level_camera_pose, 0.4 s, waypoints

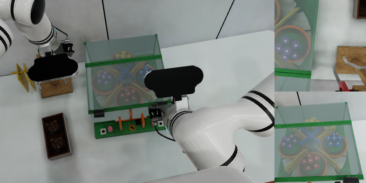R 67 604 243, -8 85 53, 99 1 15, 43. L -214 627 402, -7 95 30, -97 0 -23, 21. Camera 782, 0 90 43, 100 0 0
R517651311492585553599501515043 L446657350493595530403500477021

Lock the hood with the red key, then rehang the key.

R517651311492585553599501515044 L447658351493595530403501476000
